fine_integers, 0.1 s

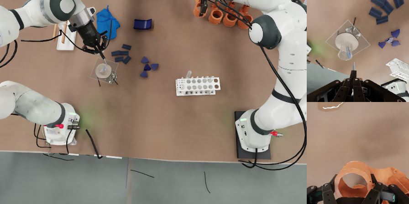R 665 -243 99, -9 0 -100, 100 5 -9, 77. L 264 270 260, -46 -33 -82, 60 -80 -1, 1. Camera -185 8 1154, 25 1 -97, 3 -100 -1
66501,-24297,9867,-21229,-22259,885,7668,26403,26996,26042,26966,8997,-8423,69

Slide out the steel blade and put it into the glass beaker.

67670,-25321,9461,-21524,-21984,993,3826,25700,28040,26155,27149,8513,-8536,40
